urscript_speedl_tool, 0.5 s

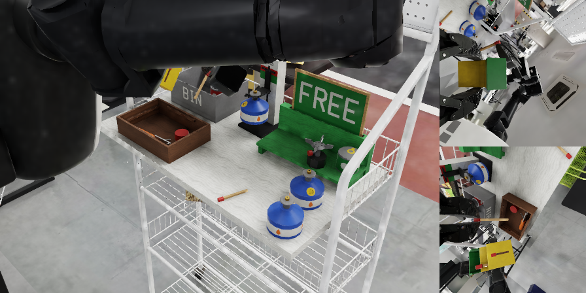R -21 437 909, -40 69 60, -83 -56 8, 7. L -113 426 906, 63 -20 -75, -66 -64 -38, 52. Camera 720, 0 57 82, 100 0 0

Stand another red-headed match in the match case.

speedl(in_tool([-0.081, 0.091, -0.034, -0.56, -0.33, -0.25]), a=5) # right
rq_move(255) # right
speedl(in_tool([0.000, 0.000, 0.000, 0.00, 0.00, 0.00]), a=5) # left
rq_move(224) # left
